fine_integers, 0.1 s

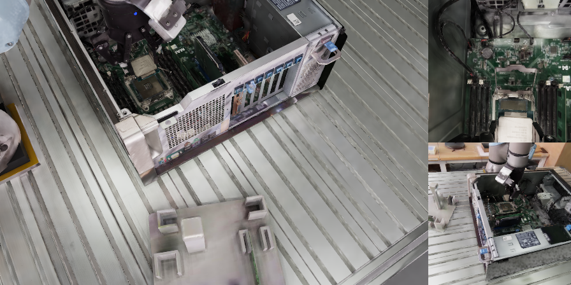R 329 -39 101, 0 0 -100, 100 0 0, 45. Camera 217 -473 614, 24 39 -89, 85 -53 0
32924,-3901,10145,22248,22162,13,4477

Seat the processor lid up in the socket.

32862,-3884,9416,22250,22148,-12,2955
